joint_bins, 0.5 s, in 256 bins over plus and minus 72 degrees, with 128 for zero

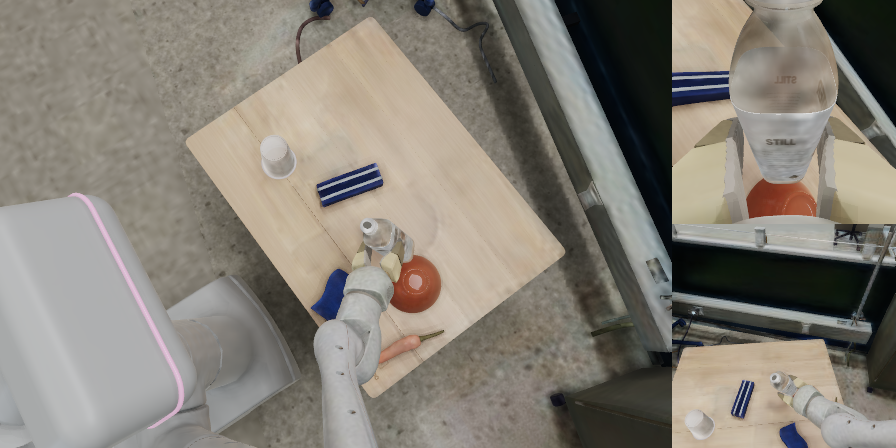R joints -25 29 57 132 11 -29 -63, 475 -31 195, 72 49 -49, 69 -59 43, 56. Camera 294 -117 1394, 10 15 -98, 84 -55 0

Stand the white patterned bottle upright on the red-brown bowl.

116 129 131 126 155 120 153 91
